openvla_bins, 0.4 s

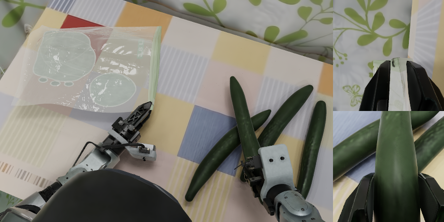R 192 116 618, -11 -35 93, 99 -15 6, 37. L -42 -9 674, 63 -72 28, -1 35 94, 16. Camera 690, 0 -35 -94

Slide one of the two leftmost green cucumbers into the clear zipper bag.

131 138 123 128 95 46 0 119 142 120 125 142 149 0
